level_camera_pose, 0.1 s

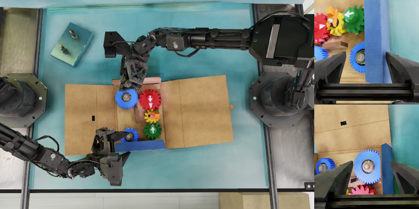R -110 713 210, -54 77 -34, -5 38 92, 61. L -101 751 1, 63 71 32, 4 38 -92, 64. Camera 823, 0 98 18, 100 0 0
R472678302446577466495538592061 L475688250563571532504538408064

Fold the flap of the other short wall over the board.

R473678302446577466495538592061 L475687252563571533506538408064
